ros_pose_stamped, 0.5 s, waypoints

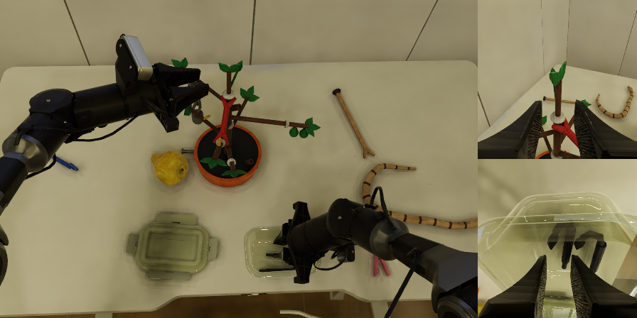R 276 -103 33, 10 40 -91, -100 3 -9, 22. L 464 57 295, 44 -88 -16, -89 -45 1, 29. Camera -2 0 855, 50 -2 -86, 1 -100 3
right_pose: {position: {x: 0.2757, y: -0.1028, z: 0.0326}, orientation: {x: -0.688, y: 0.695, z: 0.109, w: 0.178}}
right_gripper: {position: 0.0220}
left_pose: {position: {x: 0.4643, y: 0.0571, z: 0.2947}, orientation: {x: 0.652, y: -0.397, z: 0.548, w: 0.342}}
left_gripper: {position: 0.0292}

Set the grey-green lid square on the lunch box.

right_pose: {position: {x: 0.2739, y: -0.1005, z: 0.0803}, orientation: {x: -0.684, y: 0.698, z: 0.118, w: 0.178}}
right_gripper: {position: 0.0242}
left_pose: {position: {x: 0.3922, y: 0.1166, z: 0.2042}, orientation: {x: 0.738, y: -0.368, z: 0.534, w: 0.185}}
left_gripper: {position: 0.0299}
